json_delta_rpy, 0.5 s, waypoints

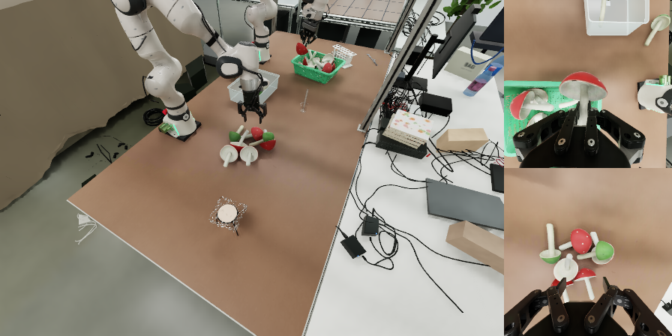R 451 -446 185, 14 -16 -98, 98 17 11, 80. L 404 414 223, -19 -4 -98, -97 14 18, 18. Camera 851 -1144 874, -31 51 -80, 87 48 -2

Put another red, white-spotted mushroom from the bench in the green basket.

{"right": {"position": {"x": 30.4, "y": -62.1, "z": -31.3}, "rotation": {"roll": -4.7, "pitch": 9.0, "yaw": -1.9}}, "left": {"position": {"x": 17.8, "y": 62.8, "z": -7.2}, "rotation": {"roll": 2.2, "pitch": -10.8, "yaw": -4.8}, "grip": 0.00}}
